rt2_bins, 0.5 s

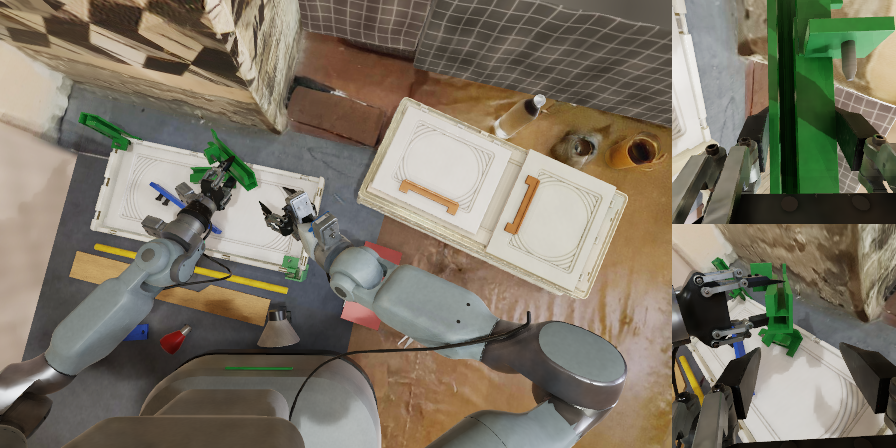R 441 -41 287, 58 62 -53, 55 -77 -31, 64. L 525 66 239, 79 -32 -52, 55 1 84, 45. Camera 303 -199 1137, 9 2 -100, 0 -100 -2

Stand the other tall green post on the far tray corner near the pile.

0 158 147 147 149 81 148 94 141 134 142 92 141 169 255
